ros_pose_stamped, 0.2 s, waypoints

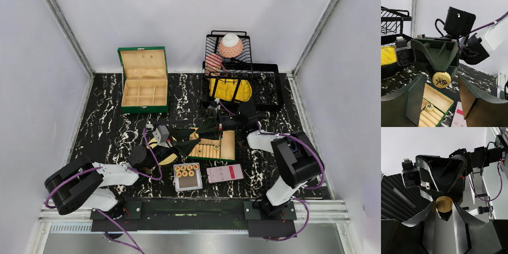R 232 -26 233, -12 99 1, -23 -2 -97, 25. L 219 -7 239, 49 -81 33, -87 -45 20, 48. Camera -163 -6 950, 51 1 -86, 0 -100 -1
right_pose: {position: {x: 0.2315, y: -0.0256, z: 0.2328}, orientation: {x: -0.702, y: 0.042, z: 0.126, w: 0.700}}
right_gripper: {position: 0.0247}
left_pose: {position: {x: 0.2189, y: -0.0073, z: 0.2390}, orientation: {x: 0.534, y: -0.228, z: 0.661, w: 0.474}}
left_gripper: {position: 0.0480}

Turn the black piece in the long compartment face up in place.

right_pose: {position: {x: 0.2315, y: -0.0256, z: 0.2329}, orientation: {x: -0.702, y: 0.041, z: 0.125, w: 0.700}}
right_gripper: {position: 0.0145}
left_pose: {position: {x: 0.2192, y: -0.0069, z: 0.2391}, orientation: {x: 0.534, y: -0.228, z: 0.661, w: 0.474}}
left_gripper: {position: 0.0161}
